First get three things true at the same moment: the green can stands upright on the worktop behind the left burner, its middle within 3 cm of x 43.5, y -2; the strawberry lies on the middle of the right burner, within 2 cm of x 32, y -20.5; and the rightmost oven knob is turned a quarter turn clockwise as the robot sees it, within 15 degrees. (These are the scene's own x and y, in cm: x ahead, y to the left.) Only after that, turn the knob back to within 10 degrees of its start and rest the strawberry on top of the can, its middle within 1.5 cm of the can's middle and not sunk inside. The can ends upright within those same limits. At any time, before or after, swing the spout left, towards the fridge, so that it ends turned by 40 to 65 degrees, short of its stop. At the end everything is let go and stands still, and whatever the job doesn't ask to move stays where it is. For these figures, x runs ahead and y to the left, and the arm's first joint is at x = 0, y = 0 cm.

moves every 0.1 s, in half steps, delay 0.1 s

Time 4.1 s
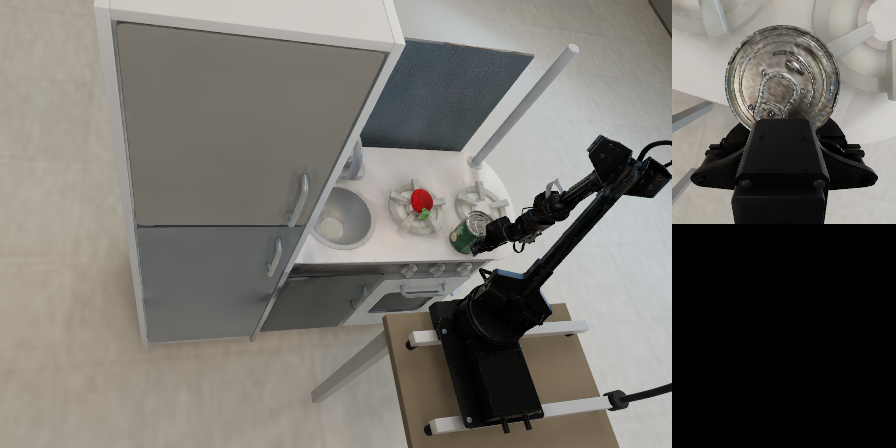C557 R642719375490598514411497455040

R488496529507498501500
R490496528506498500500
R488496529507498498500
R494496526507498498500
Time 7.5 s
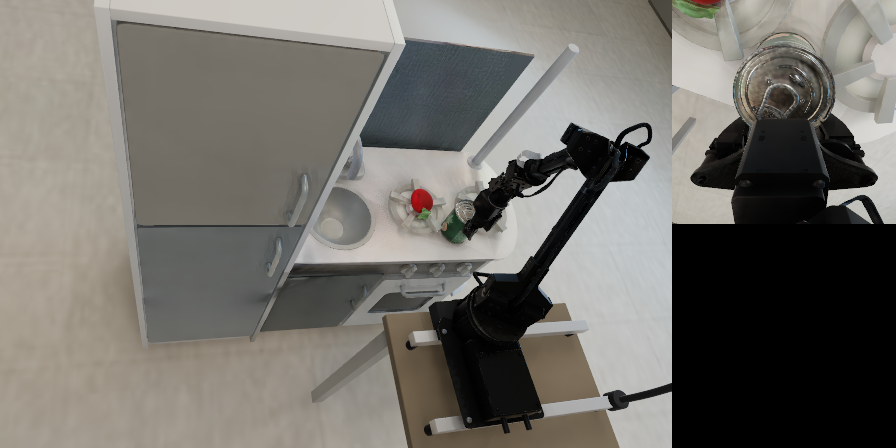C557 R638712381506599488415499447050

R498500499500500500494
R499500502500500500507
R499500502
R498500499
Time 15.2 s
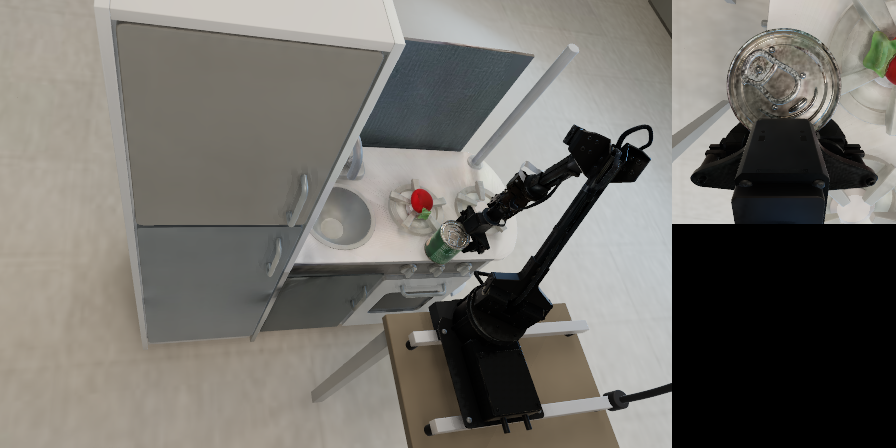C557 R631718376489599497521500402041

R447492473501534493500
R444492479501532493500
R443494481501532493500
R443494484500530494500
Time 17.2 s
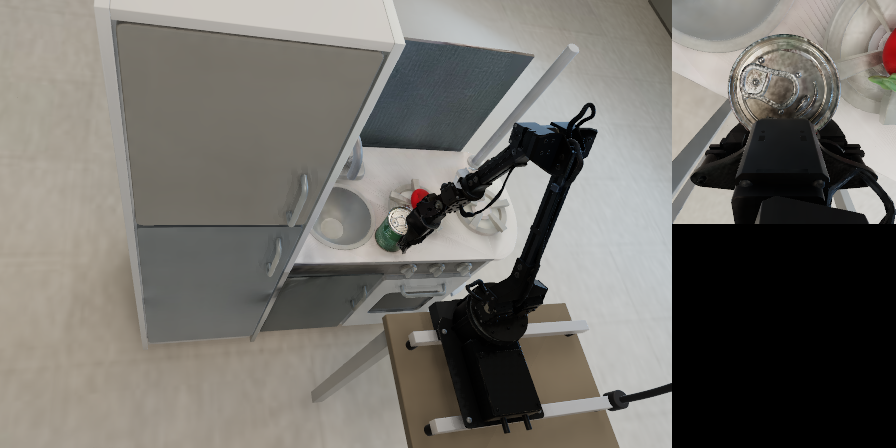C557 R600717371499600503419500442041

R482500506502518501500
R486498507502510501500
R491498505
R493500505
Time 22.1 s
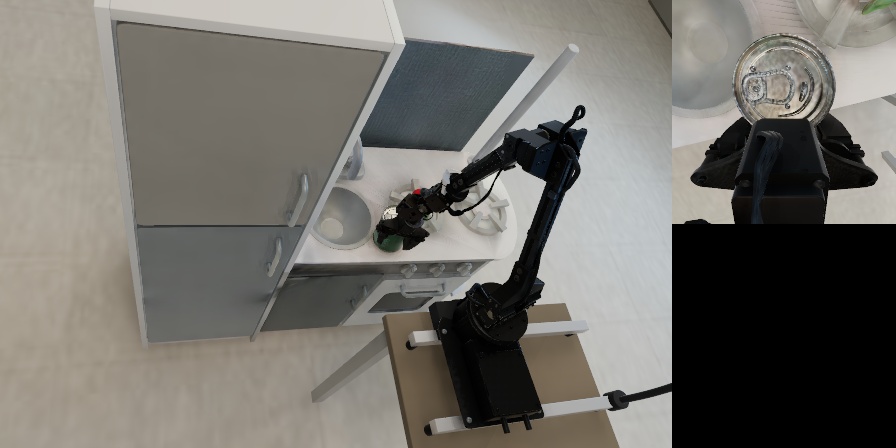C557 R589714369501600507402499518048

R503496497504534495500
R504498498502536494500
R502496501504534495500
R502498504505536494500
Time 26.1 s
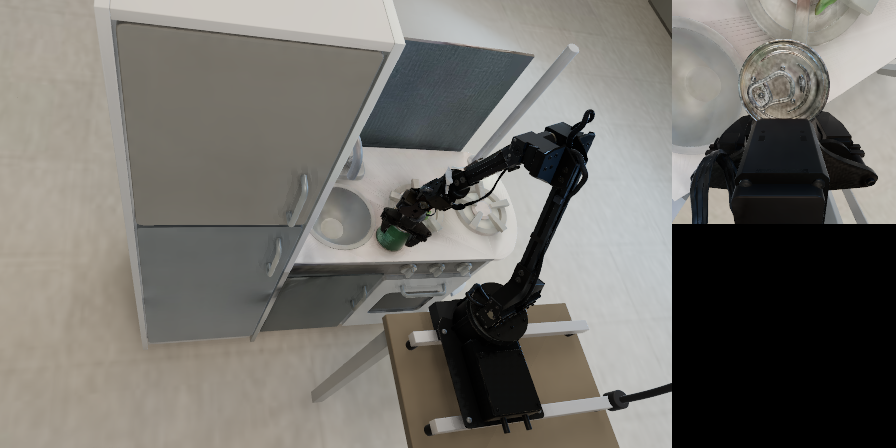C557 R591711371507599511410502544048

R500500506
R499500504
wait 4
R503498500500486500500
R505498497499470502500
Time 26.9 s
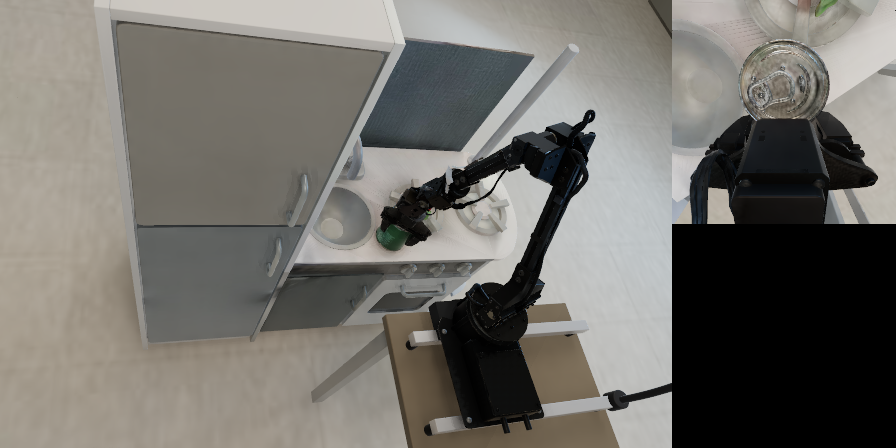C557 R591710372507599511410501543048

R508498496497466500500
R511500491496468502500
R507500488496466502500
R507502485494466500500
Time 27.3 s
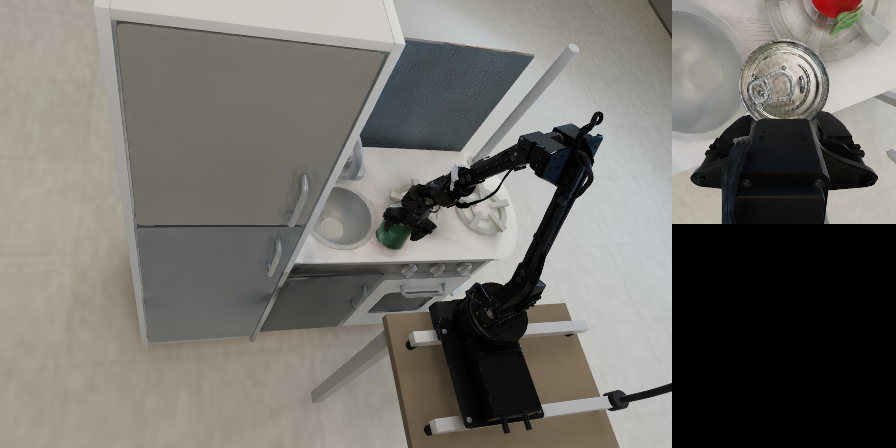C557 R593709373504599512402502518049

R502504491492470501500
R500504497492478501500
R496506502493482499500
R492506506494480500500
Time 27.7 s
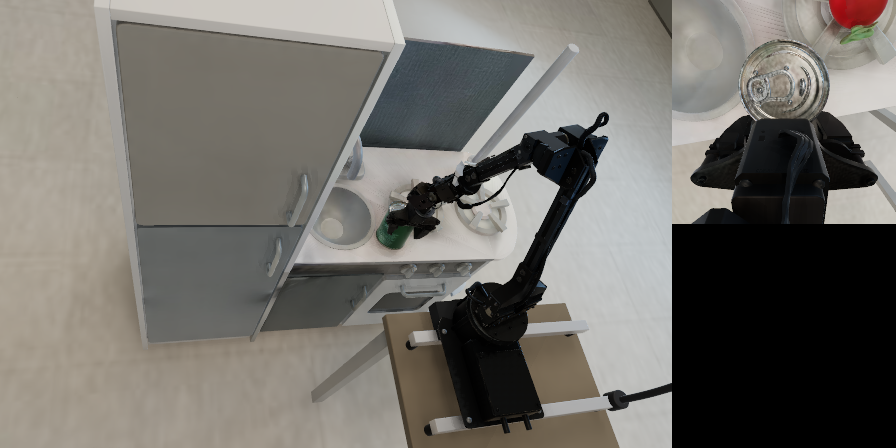C557 R594709374501600508400501500049

R494506500494488500500
R498506490496496499500
R496506483
R496508483496498499500
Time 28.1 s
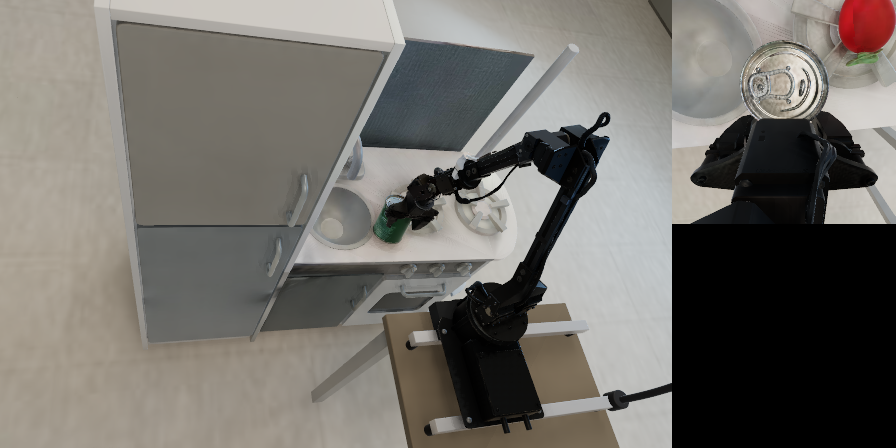C557 R593708377499600510400500496049

R496508483496496499500
R496506483494496498500
R497506485494498498500
R496506489
R496504492
R497500495
hold
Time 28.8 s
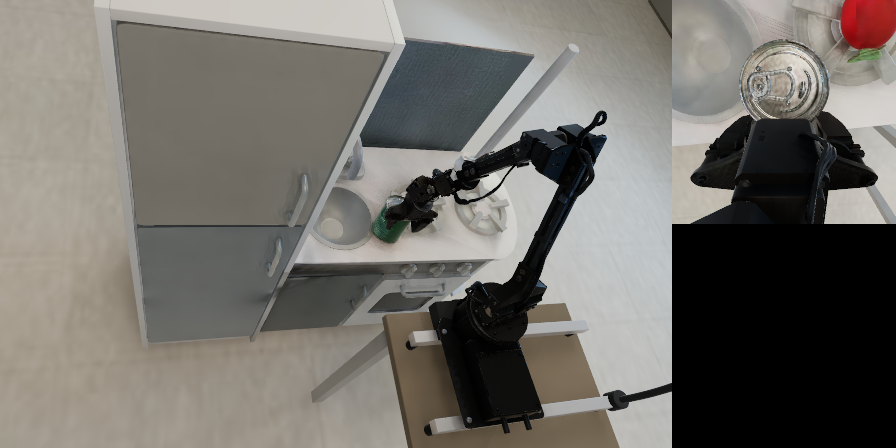C557 R593709376500600508400500496049

hold
R494506500500492500500
R492512501502484501500
R490514499500480500500
R489516501500480500500
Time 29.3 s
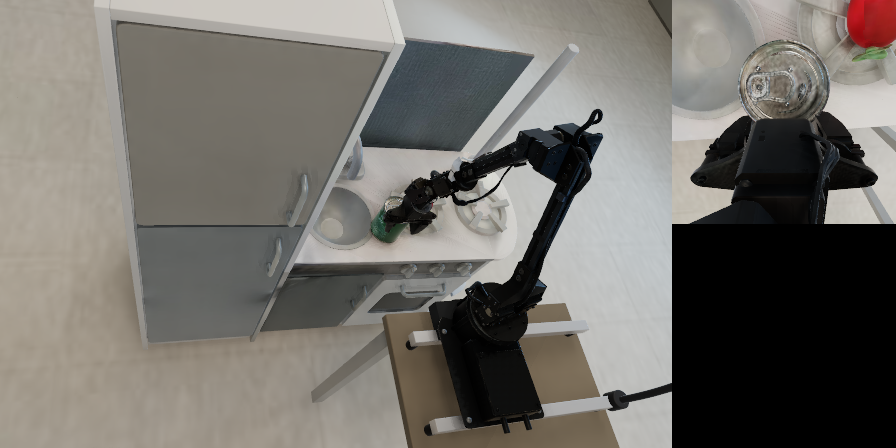C557 R593711375500600506401501489049

R489514509500482500495
R489514517502484501495
R490512518502488501500
R491510516502492501500
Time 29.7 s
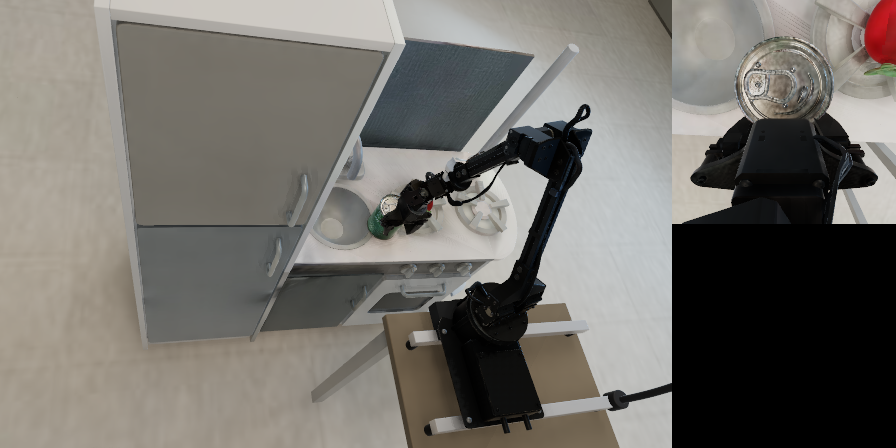C557 R592714376500600506402501478044

R494510516502492501500
R494510516502492501500
R496508517502494501500
R497504513
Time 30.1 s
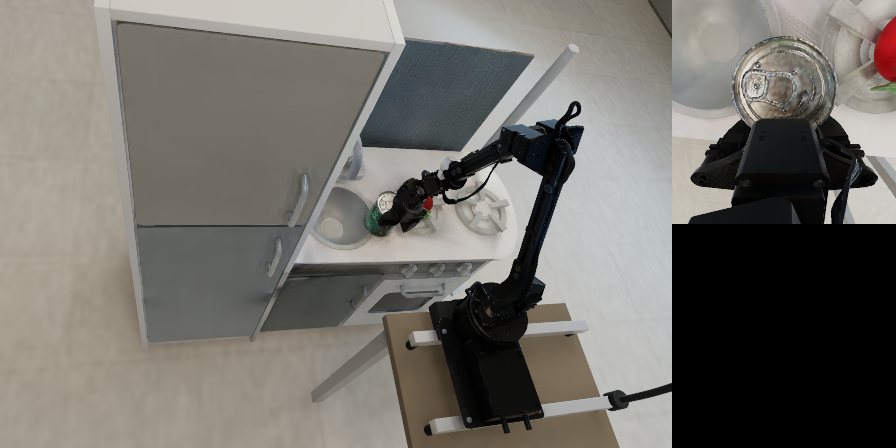C557 R591716378499600505404501471044

R498500509
R496500507
R496500507
R498498509
R498498506
R498498506
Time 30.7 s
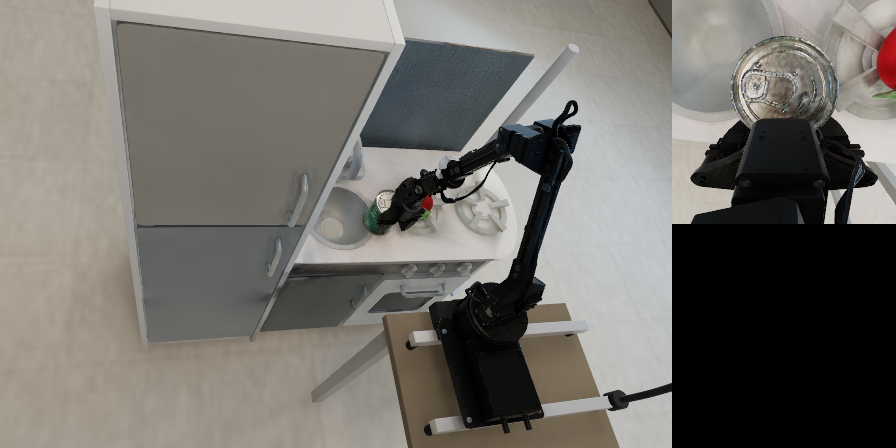C557 R590716378499600505404501471044

R499500504
hold
hold
hold
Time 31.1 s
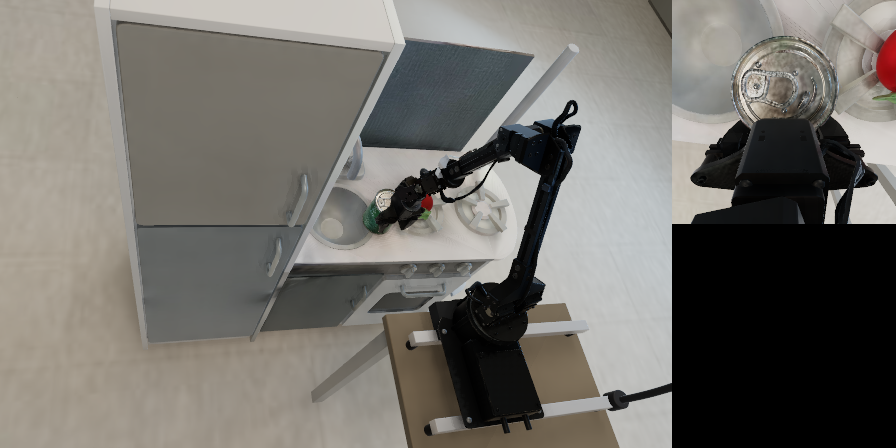C557 R590716379499600506404501471044

R493500518502508501500
R484502534502516501500
R479504537503524500500
R480504533506526500500
R488506514501514498500
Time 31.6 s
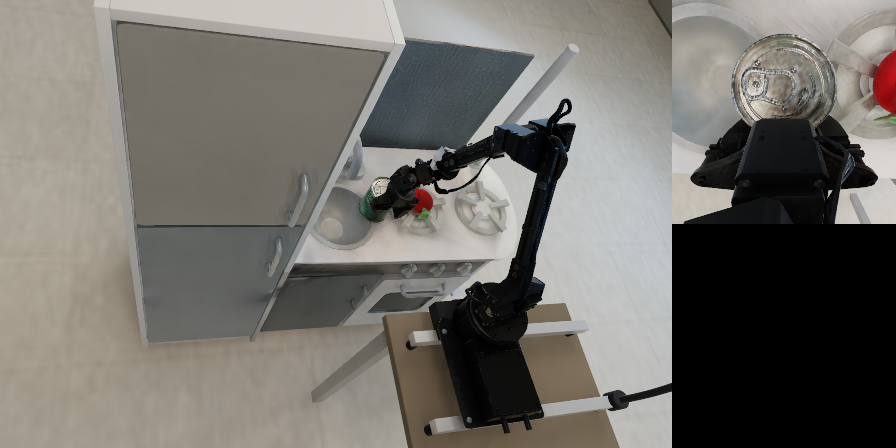C557 R587716387498599512401499488044

R491504511501512498500
R488502514501516498500
R488504514501514498500
R491504508501508498500
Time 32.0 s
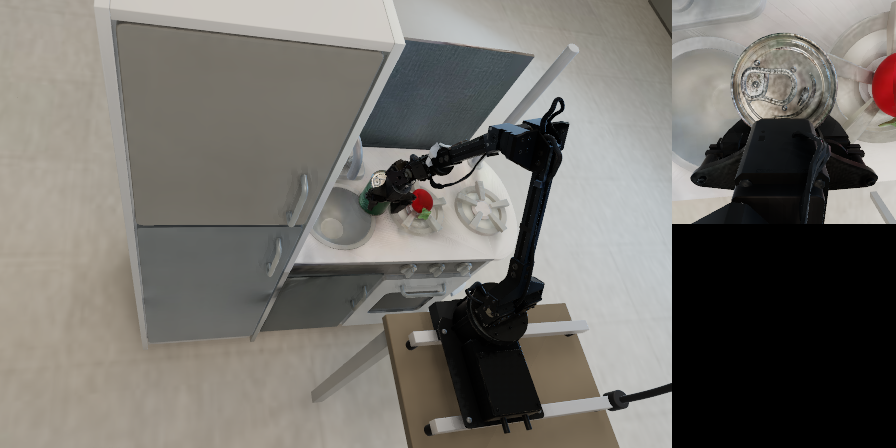C557 R585716391499599514400498500044

R493502505501508498500
R493502505500510497500
R491502508500512497500
R491504508501512498500
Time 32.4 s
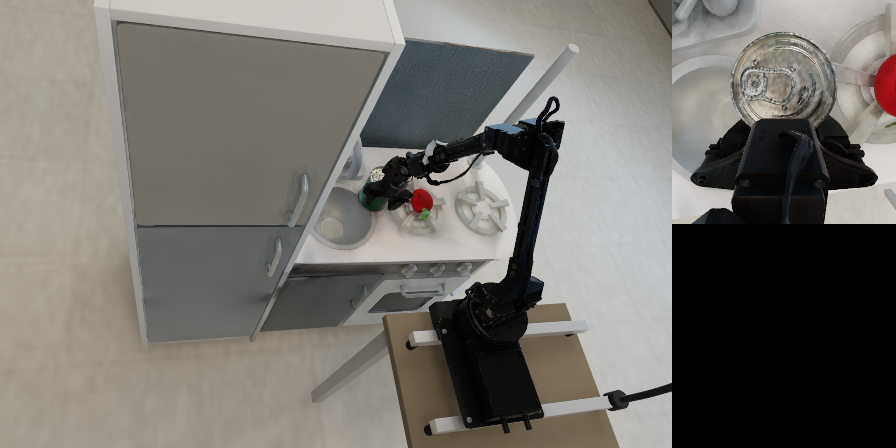C557 R584716393500599514400498510044

R495502503
R498502496
R498502496
R498500496
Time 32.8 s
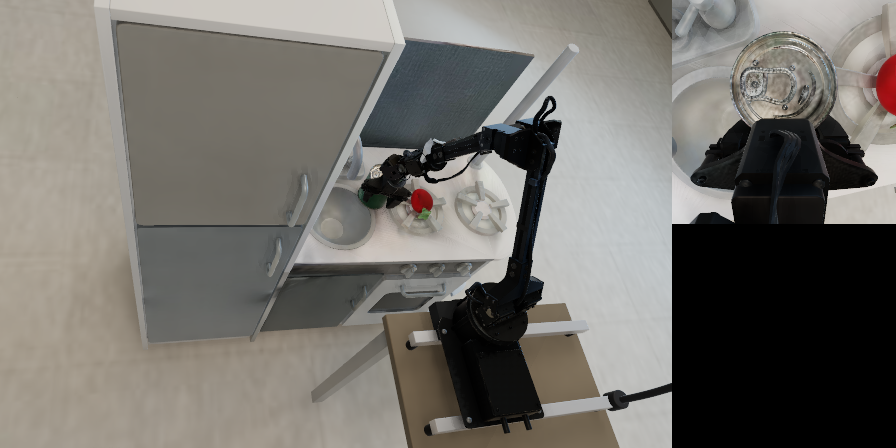C557 R584717394500599515401498513044

R498500496
R498502496
R498500496
R498500496
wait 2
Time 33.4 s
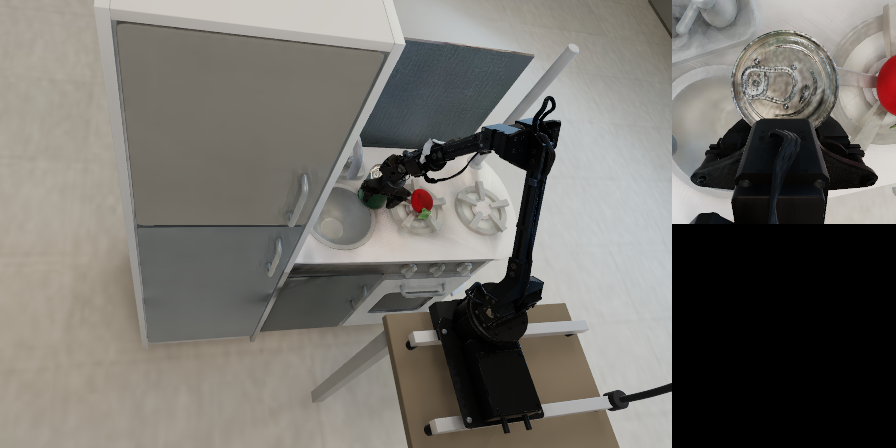C557 R584717394501599515401499512044

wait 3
R497502510501516498500
R493504520504530498500
R492506525506532500500
R496506523503528500500
R497504519501522498500
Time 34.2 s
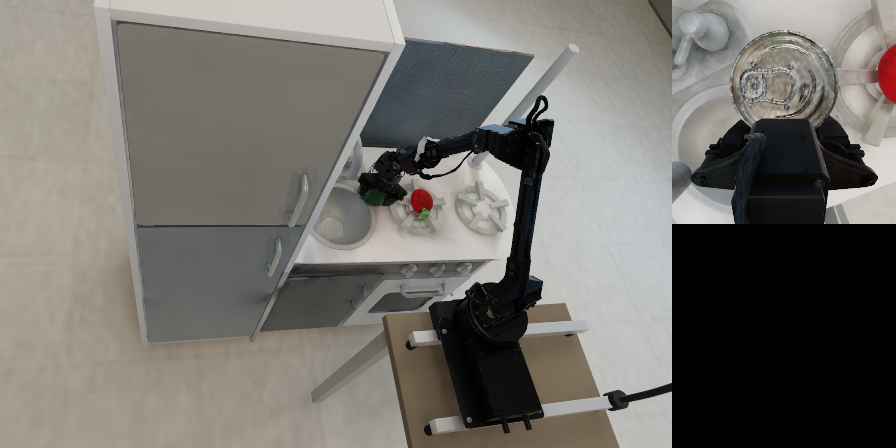C557 R582717397505598517406499533044

R500502518503520500500
R501502517503518500500
R503502518503518500500
R506504518501520498500
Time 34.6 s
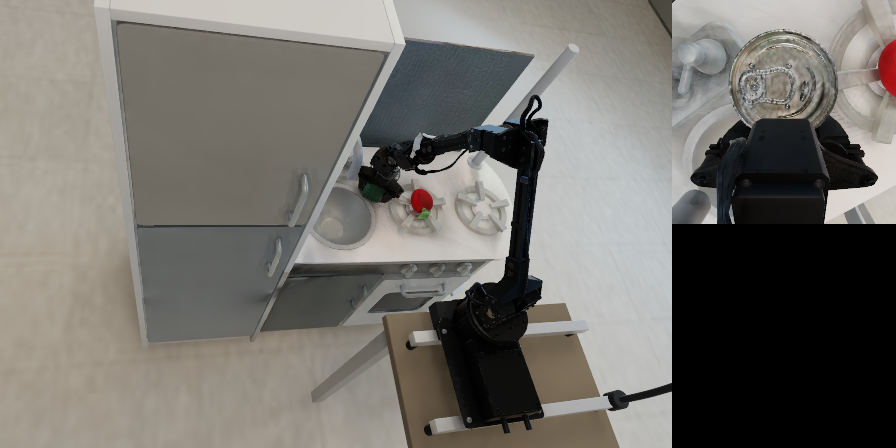C557 R582717400507598517411499546044

R504502514501514498500
R504502508
R505500504
R505500504
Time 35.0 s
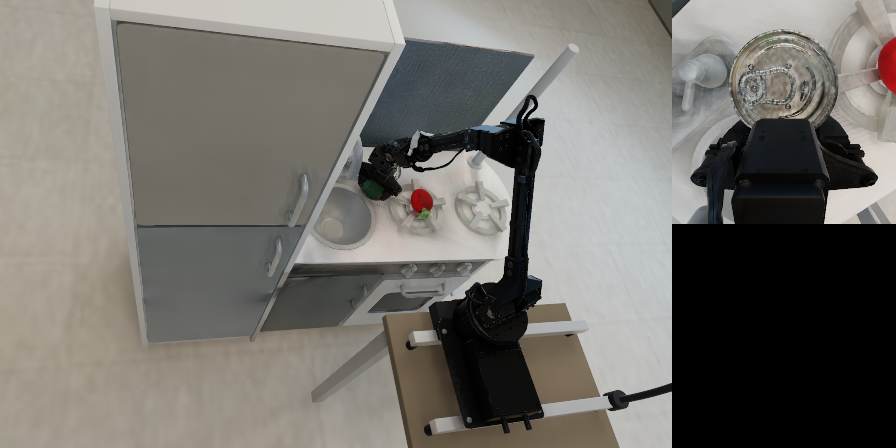C557 R582718402509598517414499550044

R505500504
R505500504
R505500504
R503500503
hold
R508500512503504500500
R516502521503508500500
R524504528504508498500
R531502534504508498500
R543502542505504497500
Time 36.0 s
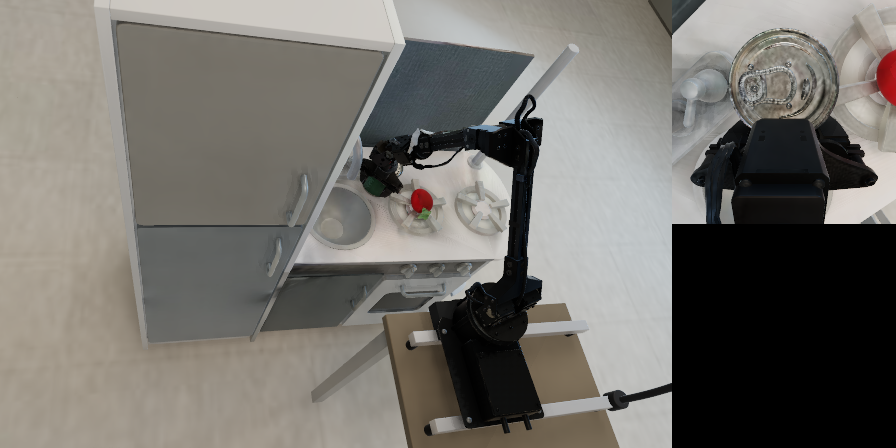C557 R584718406511598519415499553044

R548502546505502497500
R541504532
R538502524501500498500
R536504522501496498500
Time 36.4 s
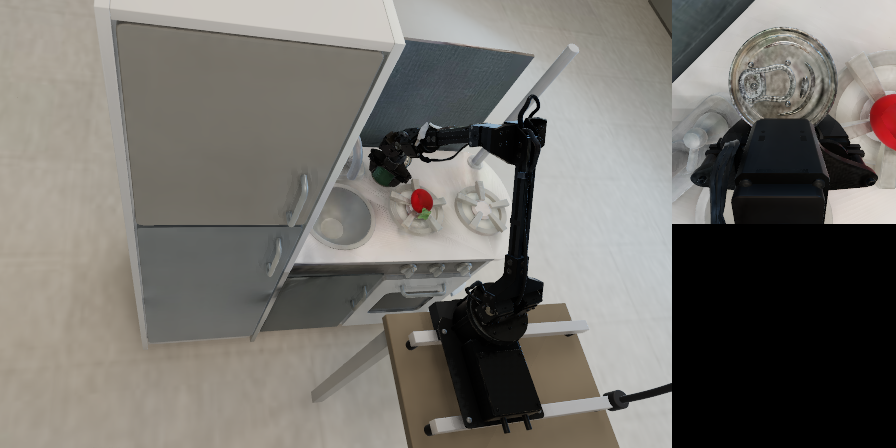C557 R590718413512597522415499552044

R534502521503496500500
R533502520503498500500
R525502511
R522504508500500500500
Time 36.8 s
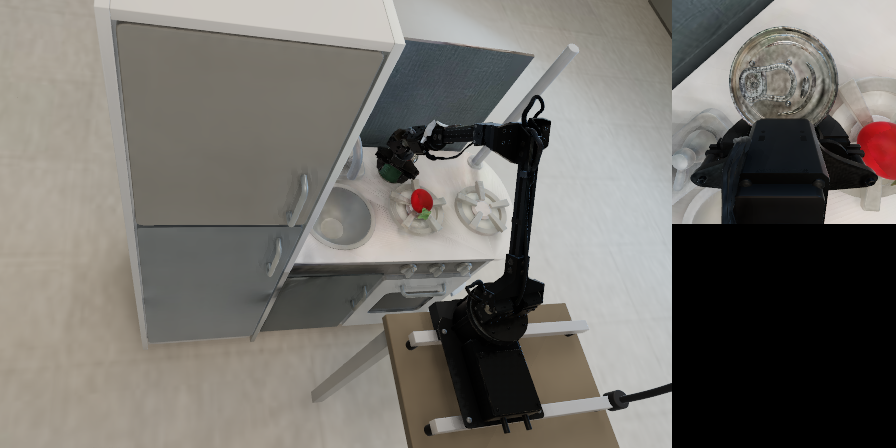C557 R594718416513596523413500550044

R521502510500498500500
R521502512501498498500
R521502512
R519502511500498500500
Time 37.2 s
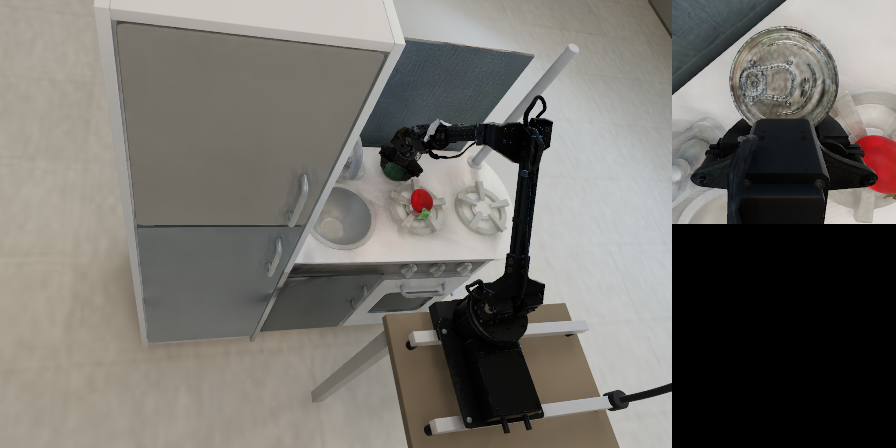C557 R596718417513596524412501547044

R518502510
R515502504
R510502501
R508502499
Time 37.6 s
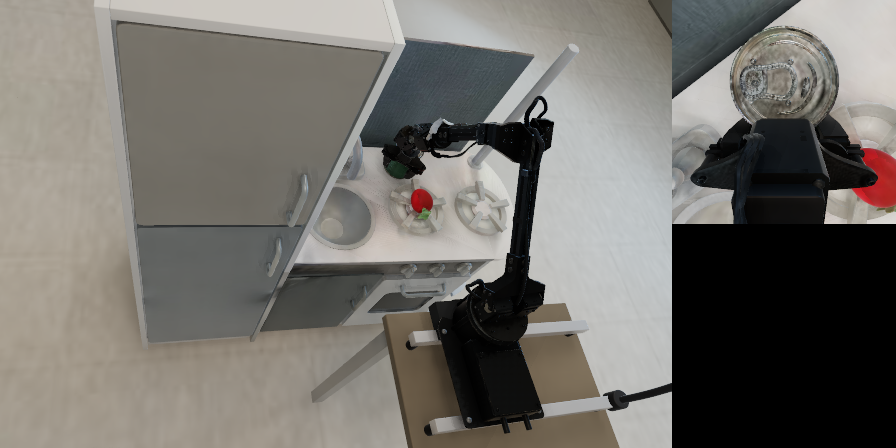C557 R597718419514596524411501545044

R508502499
R508502499
R506502500
R506502500
hold
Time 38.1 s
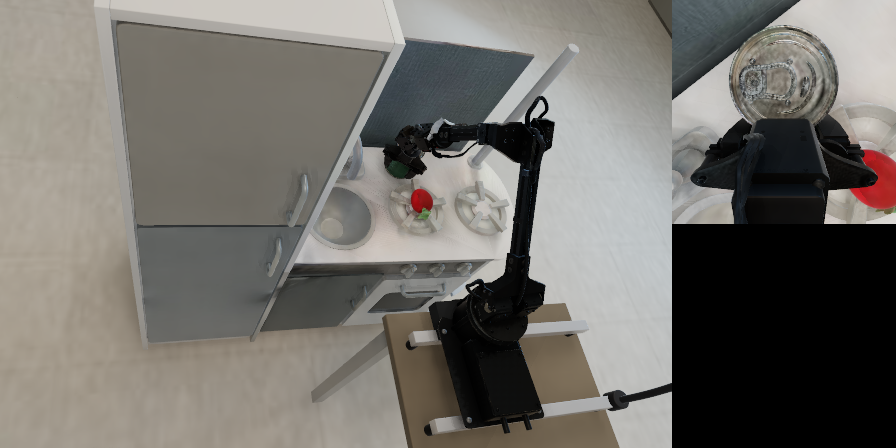C557 R598718419514596524411501546044

hold
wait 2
R490488478500498500509
R479474459500496500509
R482468451493480499505
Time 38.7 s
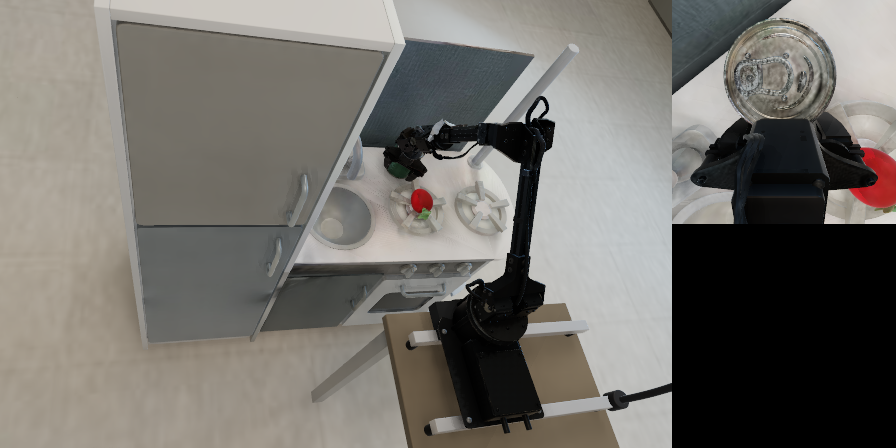C557 R599719414514597521412503547052

R481452463493464502500
R487456466492462504500
R498462465490464502500
R514470468490464502500
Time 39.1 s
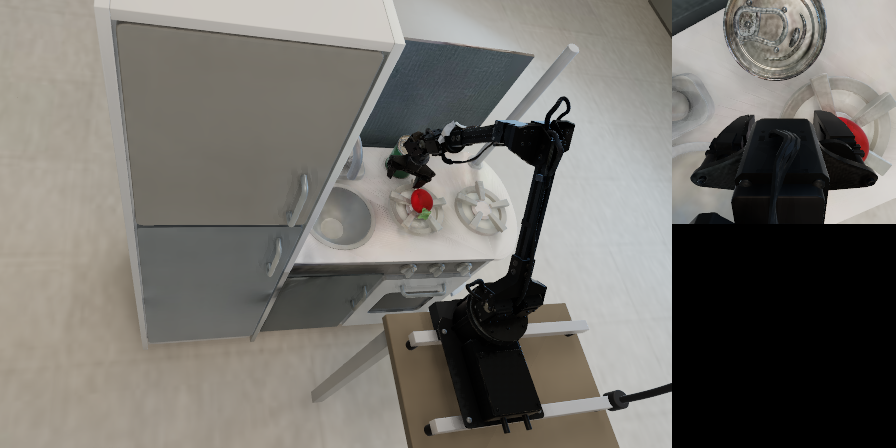C557 R598712407507598517403504522052

R527476471489464501500
R542480472489470501500
R543484476490474502500
R533488483493484499500
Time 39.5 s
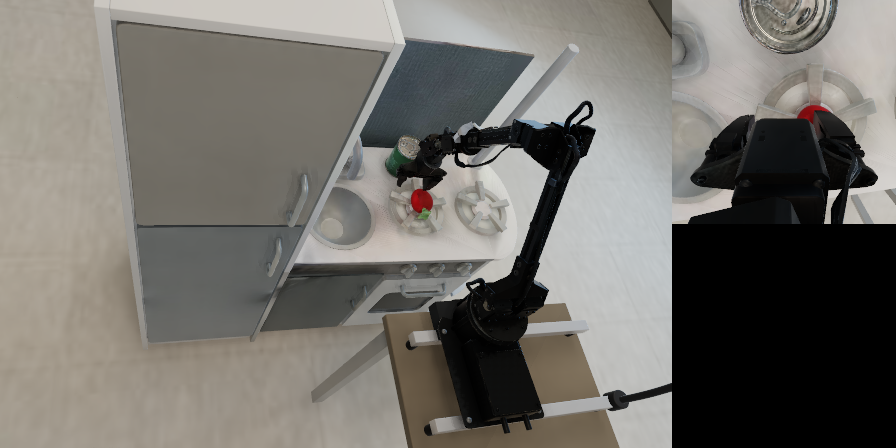C557 R604709402502599511400502495052

R526492485493486499500
R521494484492480501500
R521494484492484501500
R517494489494488500500
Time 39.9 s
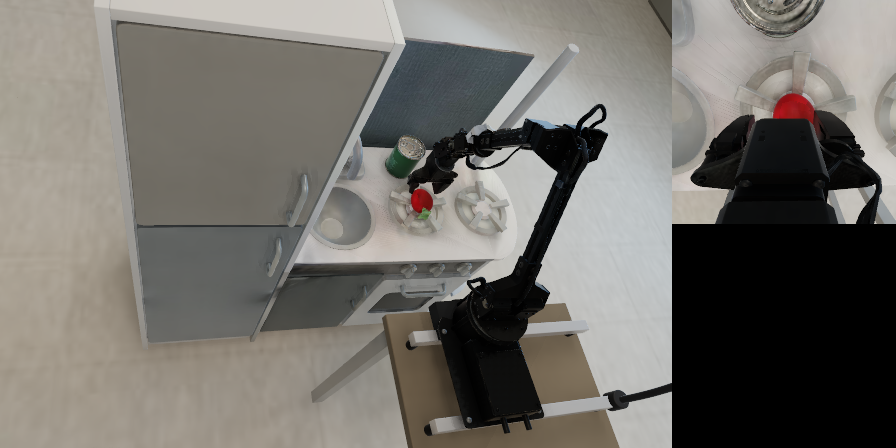C557 R609709400501600507401502483052

R509502492494490500500
R504506495494488500500
R502510494494486500500
R503512497494484500500
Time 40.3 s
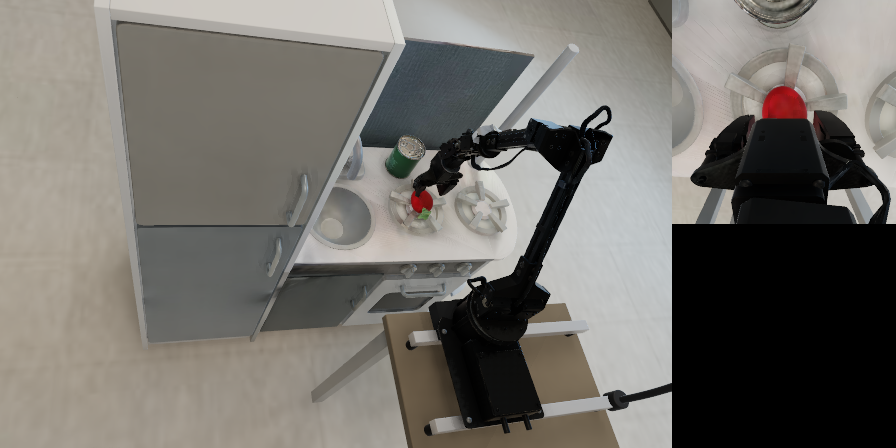C557 R611709400500600505403501474052

R501514498494486500500
R498508499496492499500
R497502497
hold
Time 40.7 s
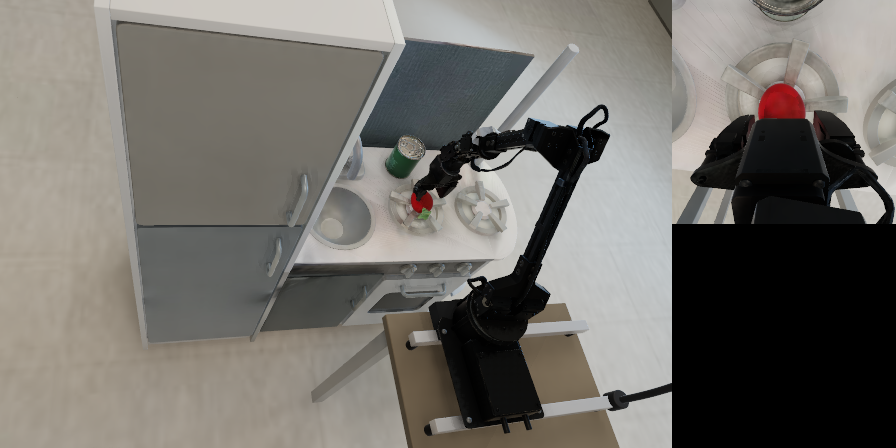C557 R611711399500600502405501469052

R496500502
R496500502
R496498502
R497500500
R497500500
hold
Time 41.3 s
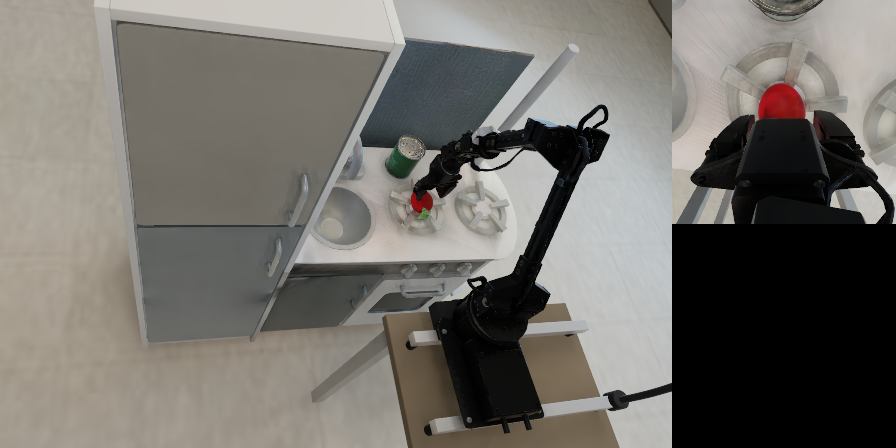C557 R611711399500600502405501469052

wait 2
R494518500
R489536501
R491544498
R494542498
R494532500
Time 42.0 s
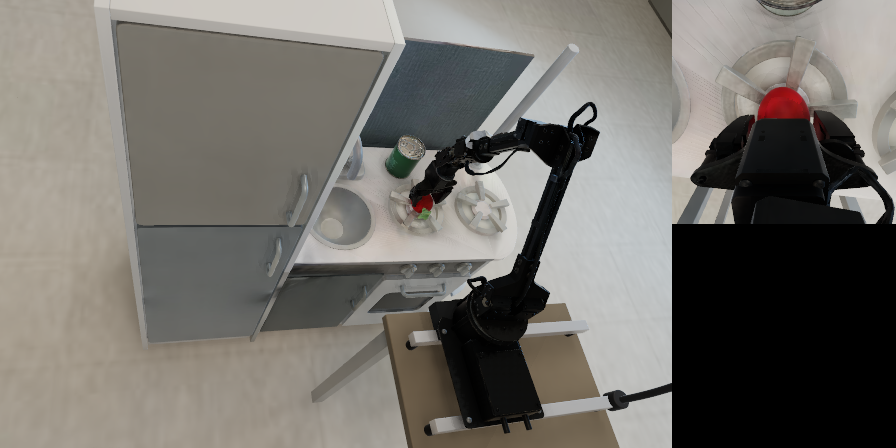C557 R611718398500600499405500469052

R494522500
R496510499502500501460
R497504500502498501460
R496500502500498500461
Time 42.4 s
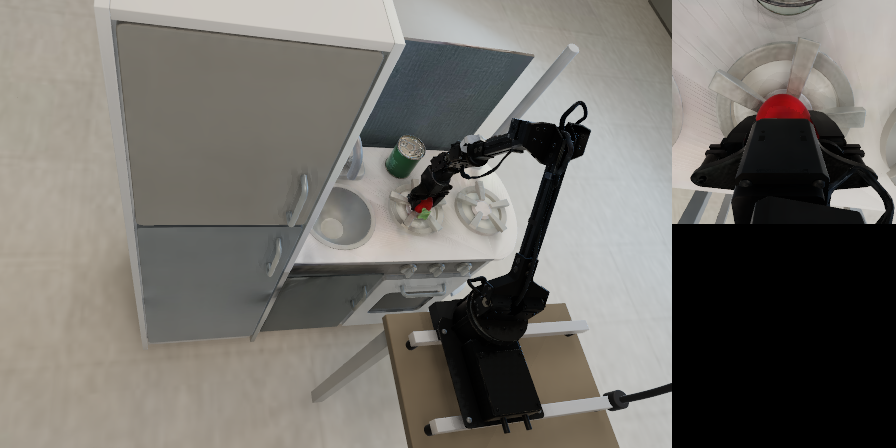C557 R611721398500600499405500469038

R496500502500500500463
R497500500500500500463
R496500502503498500463
R496486499
R497472495
R496452492
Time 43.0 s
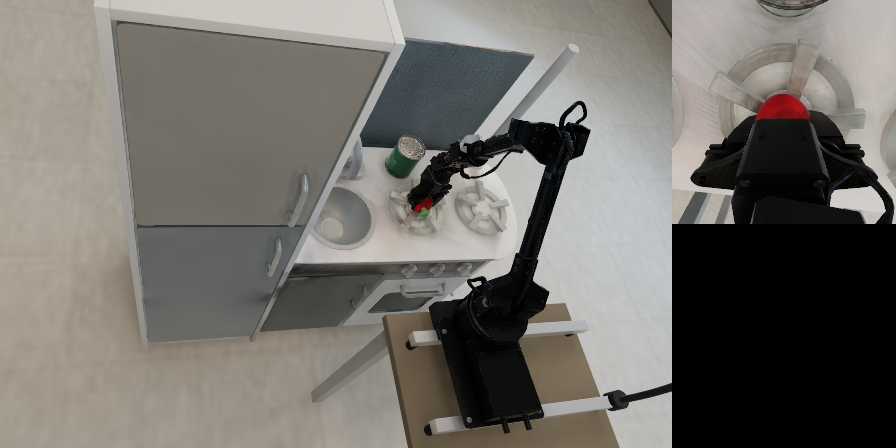C557 R611720399500600500405500469038

R496438492
R500456494
R498478499
R500494494
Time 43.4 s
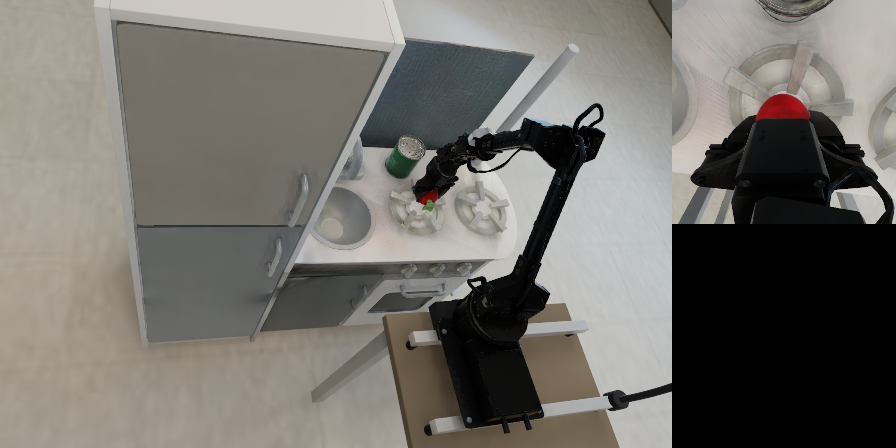C557 R610712399500600502405501469038

R501496493
R501496493
R501496493
R501496496
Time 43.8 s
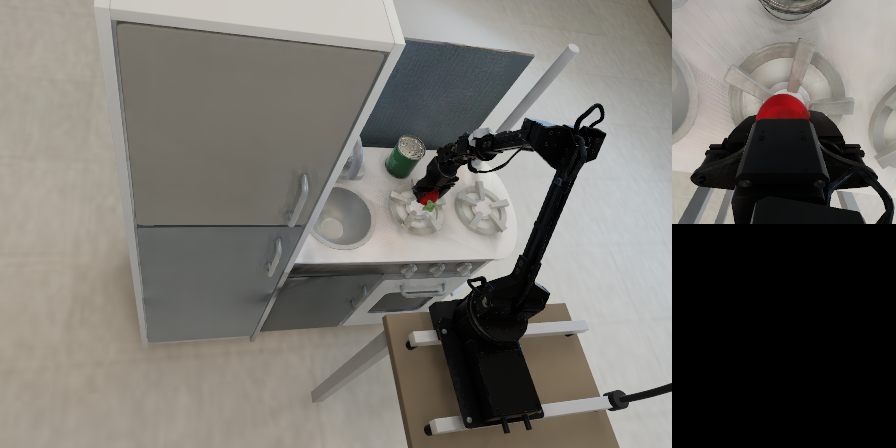C557 R610712398500600502405501469038

hold
hold
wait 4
R526500506500508500490
R553500511500518500490
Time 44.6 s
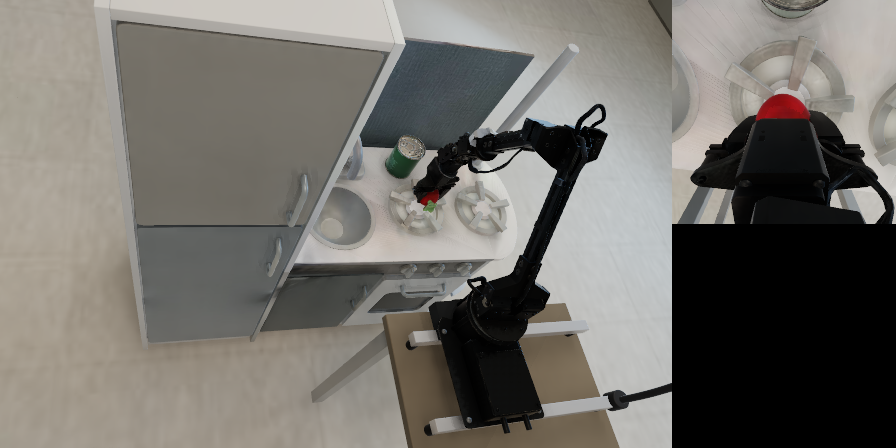C557 R610712398500600501405500469038

R575500516500524500490
R590500518500528500490
R591500522502530501490
R588500519502530501490
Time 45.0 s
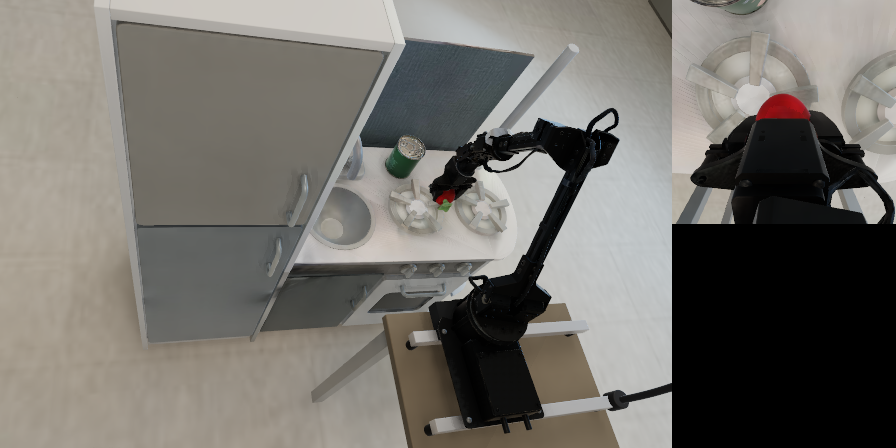C557 R623710400500600501402500482038

R590502518500530500490
R589504515500528500490
R591508513500530500490
R585510511500530500490
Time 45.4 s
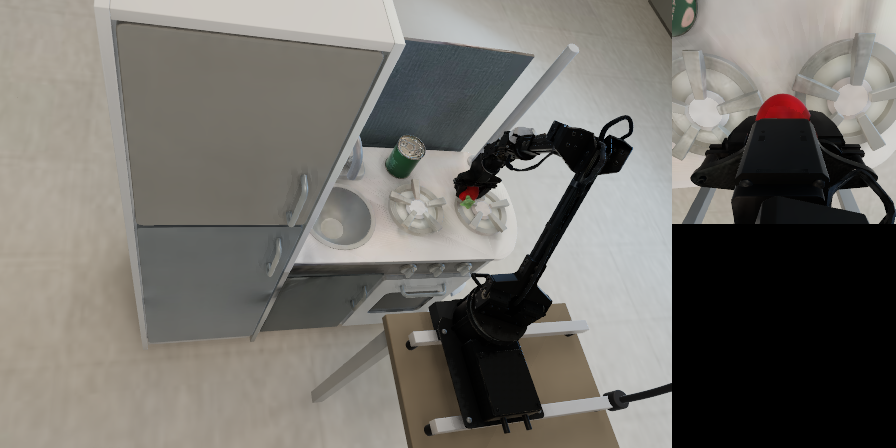C557 R637710404501600501400501497038

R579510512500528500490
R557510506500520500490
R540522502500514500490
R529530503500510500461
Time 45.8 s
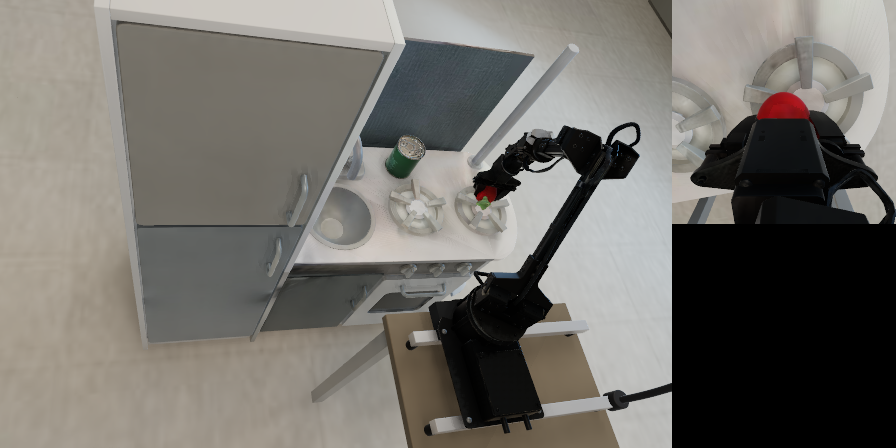C557 R648711406502600502400501508015

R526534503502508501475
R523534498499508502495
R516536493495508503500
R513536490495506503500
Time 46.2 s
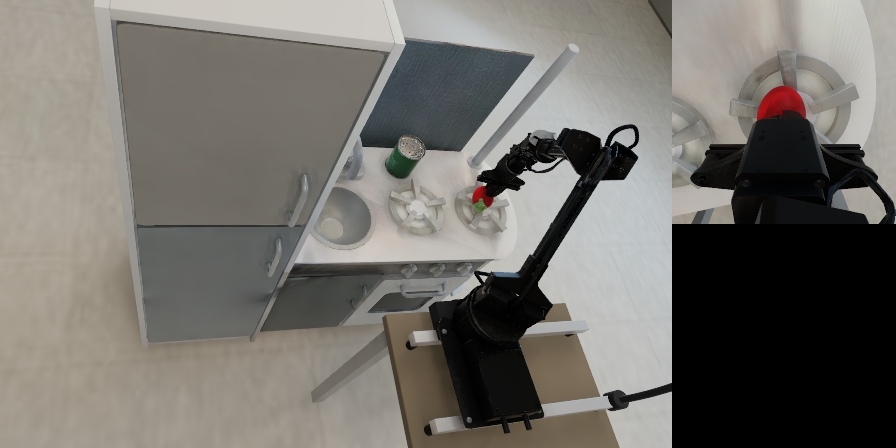C557 R651712408502600504401502510000

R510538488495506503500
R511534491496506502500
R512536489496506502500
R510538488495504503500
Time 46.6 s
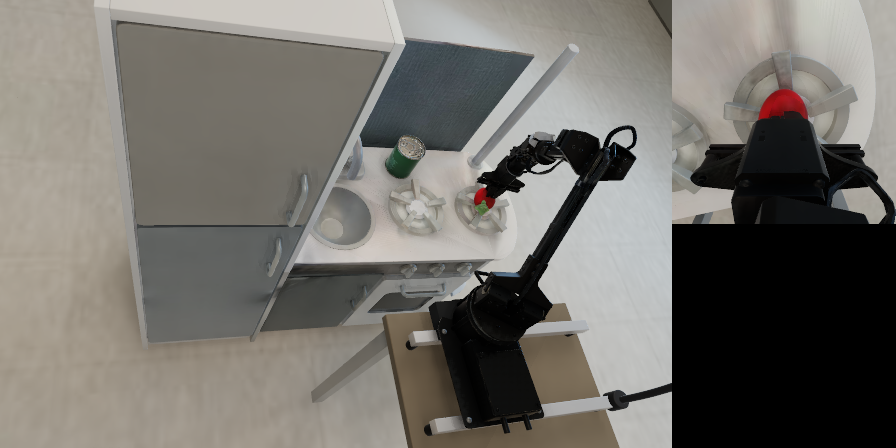C557 R651714408502600503401501511000

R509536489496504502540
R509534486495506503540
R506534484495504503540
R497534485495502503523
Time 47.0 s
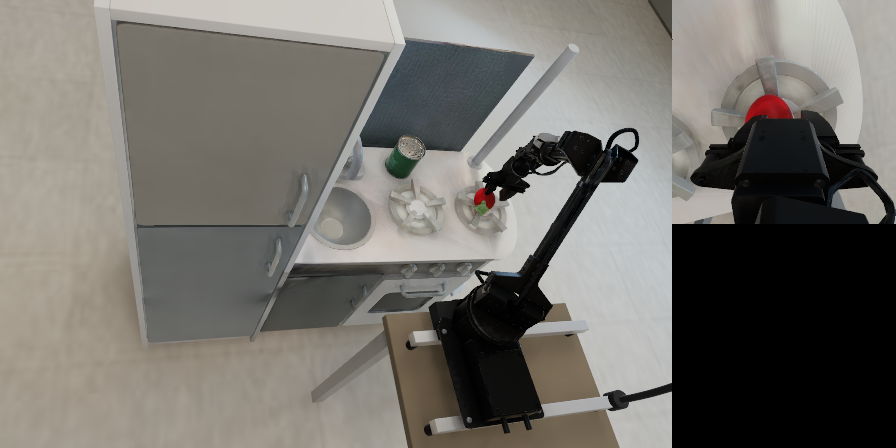C557 R655716408501600502401501514047

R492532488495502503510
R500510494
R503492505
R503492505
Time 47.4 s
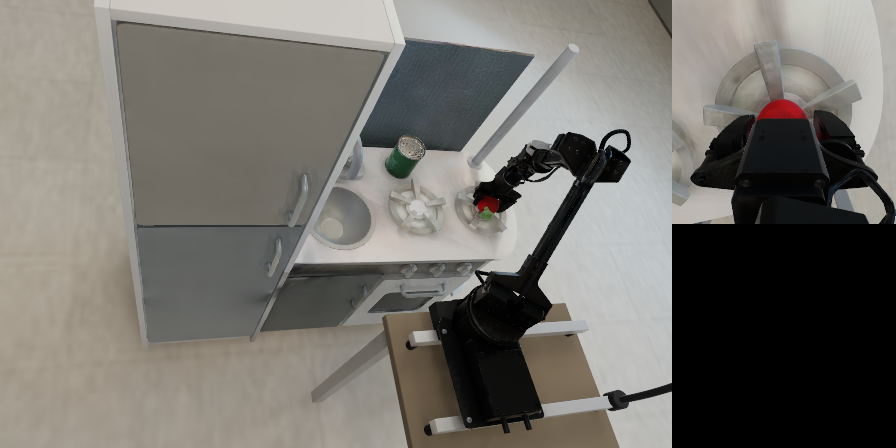C557 R653721406500600499401500515052

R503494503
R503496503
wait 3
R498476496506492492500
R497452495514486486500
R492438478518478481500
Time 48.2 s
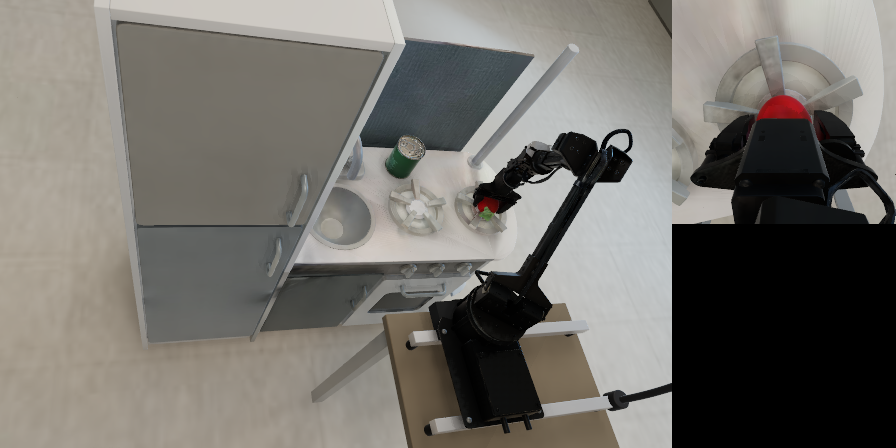C557 R653719404503600502401502513052

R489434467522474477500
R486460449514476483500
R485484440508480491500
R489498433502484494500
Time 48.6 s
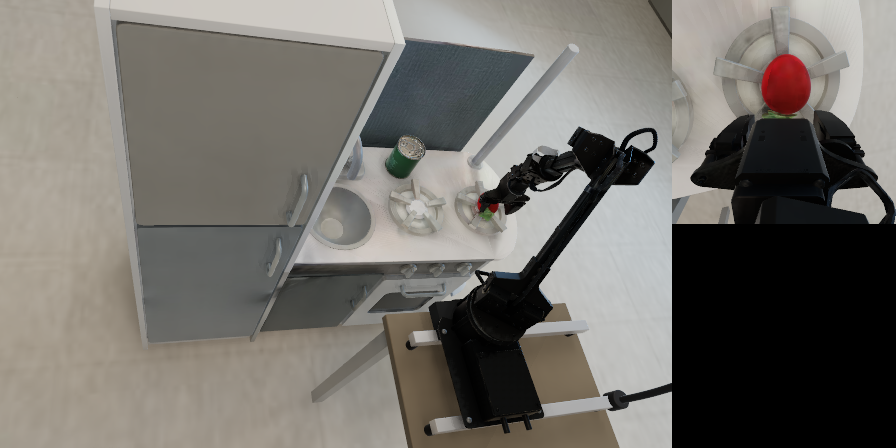C557 R650712394513598514401513499052

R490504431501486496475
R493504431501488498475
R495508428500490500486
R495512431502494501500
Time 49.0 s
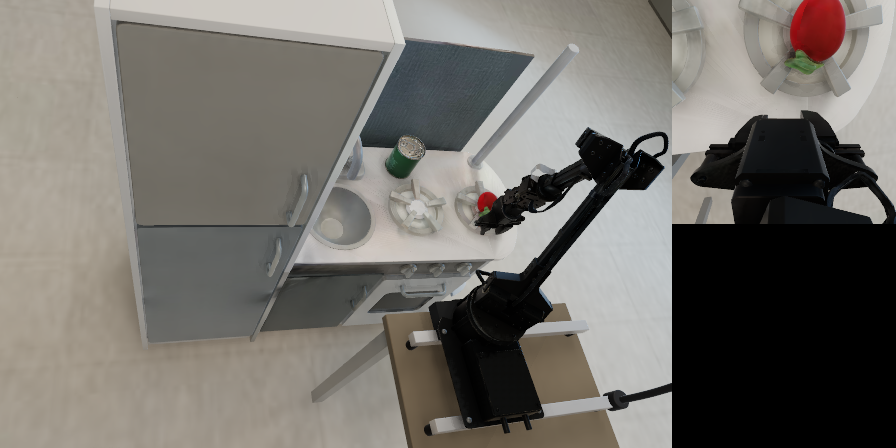C557 R647714381512598516402514489028

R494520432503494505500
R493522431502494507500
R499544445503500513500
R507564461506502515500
